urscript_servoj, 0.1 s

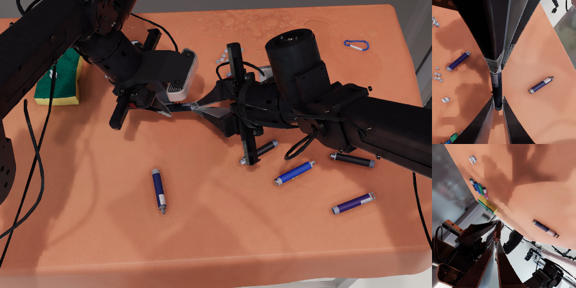R joints 29 104 58 8 -35 108, 364 0 118, 28 79 -54, -79 -13 -60, 3. L joints -22 130 111 -67 30 86, 387 54 82, -19 -48 -85, -94 34 2, 12. Camera -31 -9 850, 42 -2 -91, -4 -100 0
servoj([0.5043, 1.8185, 1.0103, 0.1429, -0.6107, 1.8859]) # right
rq_move(247) # right
servoj([-0.3756, 2.2776, 1.9386, -1.1633, 0.5301, 1.5064]) # left
rq_move(218) # left

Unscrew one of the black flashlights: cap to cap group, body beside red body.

servoj([0.5073, 1.8070, 0.9926, 0.1547, -0.5931, 1.2868]) # right
rq_move(255) # right
servoj([-0.3767, 2.2776, 1.9387, -1.1633, 0.5285, 1.5061]) # left
rq_move(255) # left
